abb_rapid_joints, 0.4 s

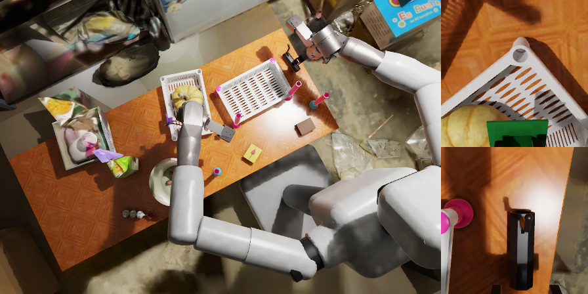R joints 65 29 -73 -65 125 61 -60, 543 -177 86, 17 2 -99, 14 -99 0, 43. L joints -94 47 114 -76 9 -24 -60, 509 300 120, 13 0 -99, -58 81 -7, 25. Camera 280 312 1258, 8 -4 -100, -46 -89 0
T_ROB_R: MoveAbsJ [65.5,28.6,-72.8,-64.8,124.7,61.5,-59.7], vmax, fine, tool0;
T_ROB_R: g_MoveTo 43.3;
T_ROB_L: MoveAbsJ [-94.0,47.0,114.2,-76.0,8.6,-24.0,-60.3], vmax, fine, tool0;
T_ROB_L: g_MoveTo 25.2;

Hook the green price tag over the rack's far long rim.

T_ROB_R: g_MoveTo 44.4;
T_ROB_L: MoveAbsJ [-92.0,41.6,107.7,-69.3,-13.3,7.2,-69.0], vmax, fine, tool0;
T_ROB_L: g_MoveTo 0.0;
